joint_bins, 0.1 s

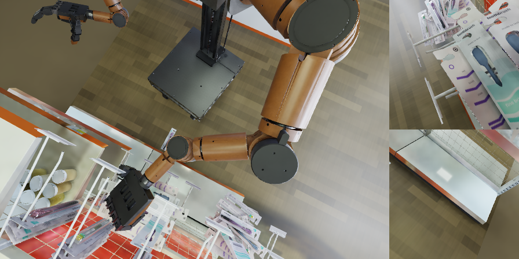R joints 93 -100 53 32 -82 -117 -9, 483 -551 721, 70 13 -71, -14 99 5, 150, tips -94 -46 167, -185 -207 114, -161 -231 111, -37 -90 44, -19 -109 35. L joints -142 -54 -23 67 -155 42 -79, 833 344 866, -5 20 -98, 90 43 4, 45, tips -93 74 149, -110 132 149, -75 137 148, -37 90 43, -18 109 35. Torso joints 611. Base. Head 24 29. Camera 589 441 1605, -14 -11 -98, -62 79 0

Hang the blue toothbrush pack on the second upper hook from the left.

128 128 128 128 128 128 128 255 128 128 128 128 128 128 128 128 128 128 128 128 128 128 128 126 130 129 133 124 132 131 75 128 128 128 128 128 128 128 128 128 128 128 128 128 128 128 128 128 128 128 128 128
